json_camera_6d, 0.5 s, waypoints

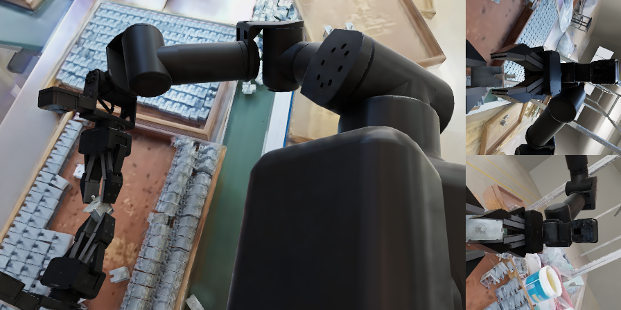R -239 74 601, -2 97 -23, -87 9 48, 39. L -235 121 595, 23 -80 55, 88 -6 -47, 21. Camera 830, 0 -42 -91
{"right": {"position": [-0.239, 0.074, 0.601], "rotation": [-0.489, -0.210, -0.847, -0.872, 0.092, 0.480], "gripper": 0.039}, "left": {"position": [-0.235, 0.121, 0.595], "rotation": [-0.414, -0.592, -0.692, 0.879, -0.064, -0.472], "gripper": 0.021}}

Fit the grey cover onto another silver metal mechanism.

{"right": {"position": [-0.241, 0.074, 0.599], "rotation": [-0.486, -0.213, -0.847, -0.873, 0.079, 0.481], "gripper": 0.039}, "left": {"position": [-0.241, 0.118, 0.592], "rotation": [-0.418, -0.603, -0.680, 0.877, -0.073, -0.474], "gripper": 0.000}}
